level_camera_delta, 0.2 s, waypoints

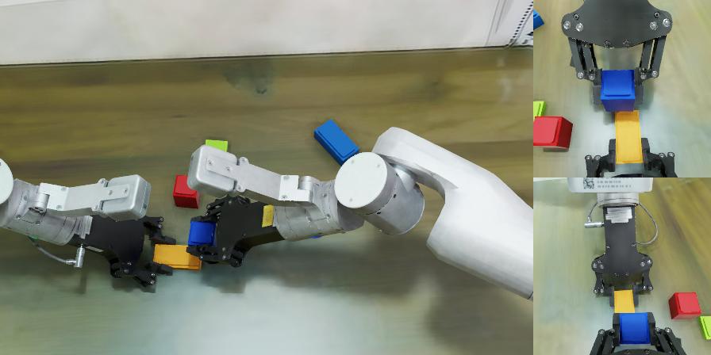R -80 773 295, -77 63 7, 10 1 100, 31. L -138 828 290, 71 70 -4, -6 0 -100, 30. Camera 843, 0 90 44, 100 0 0

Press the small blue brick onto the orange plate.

R493503498501498500488 L500500500500500500489
